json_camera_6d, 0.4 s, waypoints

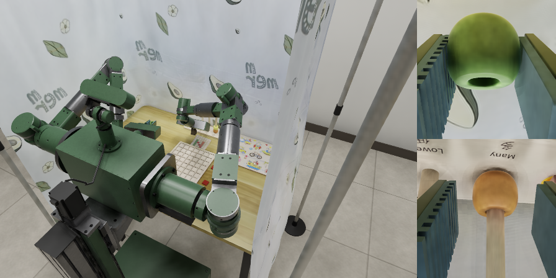R -45 -66 1492, 25 9 96, -94 -23 27, 33. L -288 -80 1402, 19 -36 91, -98 -14 15, 26. Camera 997, 0 -75 -67
{"right": {"position": [-0.045, -0.066, 1.492], "rotation": [-0.247, 0.969, -0.022, -0.935, -0.232, 0.268], "gripper": 0.033}, "left": {"position": [-0.288, -0.080, 1.402], "rotation": [-0.074, 0.922, 0.379, -0.978, -0.141, 0.152], "gripper": 0.026}}

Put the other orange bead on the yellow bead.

{"right": {"position": [-0.031, -0.074, 1.534], "rotation": [-0.248, 0.969, -0.021, -0.935, -0.234, 0.267], "gripper": 0.032}, "left": {"position": [-0.288, -0.080, 1.402], "rotation": [-0.075, 0.922, 0.380, -0.978, -0.142, 0.152], "gripper": 0.014}}
